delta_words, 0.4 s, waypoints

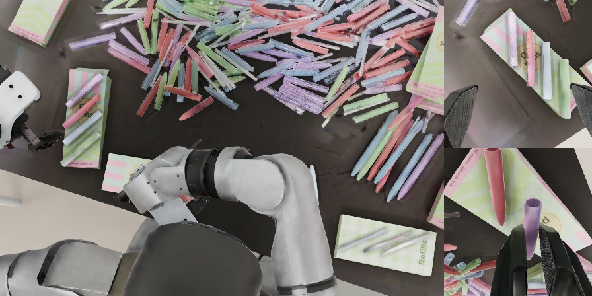R -111 901 89, -10 99 14, -81 0 -59, 10. L -281 851 194, 41 83 37, 68 -1 -74, 82. Camera 951, 0 99 16, 100 0 0

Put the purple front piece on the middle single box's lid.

R left 4 down 13 away 7 tipaway 0 close 10 L right 0 tipaway 0 open 1
